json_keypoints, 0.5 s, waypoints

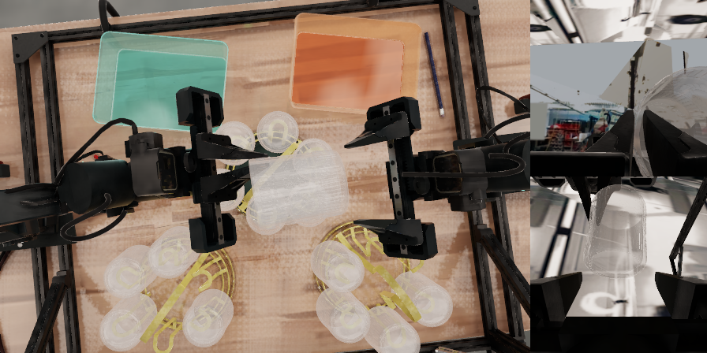R -2 -96 390, 1 84 54, -100 0 1, 79. L 34 10 396, 0 -85 53, -100 0 0, 6. Camera 0 9 799, 4 -1 -100, -11 -99 1
{"right": {"points": [-2.7, -197.0, 325.3, 47.4, -96.0, 389.6, -51.4, -95.7, 390.1]}, "left": {"points": [34.3, 111.3, 332.3, 21.1, 9.6, 395.9, 46.7, 9.6, 395.9]}}

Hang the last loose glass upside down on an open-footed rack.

{"right": {"points": [-3.5, -177.1, 306.9, 47.3, -79.5, 376.1, -52.5, -78.9, 376.6]}, "left": {"points": [34.3, 111.3, 332.2, 23.8, 9.6, 395.8, 43.8, 9.5, 395.9]}}
